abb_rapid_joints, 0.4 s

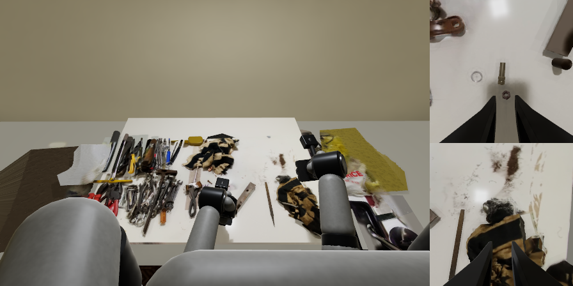R joints 17 1 3 -124 -42 70 -45, 511 -233 141, 53 8 -84, 14 -99 0, 18. L joints 25 0 -20 -111 -8 74 6, 399 53 31, 28 -6 -96, -20 -98 1, 19. Torso joints 327. Base. Camera 64 61 738, 70 1 -71, 1 -100 0
T_ROB_R: MoveAbsJ [17.3,0.6,2.9,-124.3,-41.8,69.8,-44.7], vmax, fine, tool0;
T_ROB_R: g_MoveTo 18.5;
T_ROB_L: MoveAbsJ [24.9,-0.4,-19.7,-111.2,-8.5,73.9,5.6], vmax, fine, tool0;
T_ROB_L: g_MoveTo 18.6;
Set_torso [326.7];
Set_base [0.0,0.0,0.0];

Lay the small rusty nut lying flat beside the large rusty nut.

T_ROB_R: g_MoveTo 19.4;
T_ROB_L: MoveAbsJ [23.8,0.0,-19.0,-109.3,-3.8,74.0,10.4], vmax, fine, tool0;
T_ROB_L: g_MoveTo 20.0;
Set_base [-0.1,0.0,0.0];
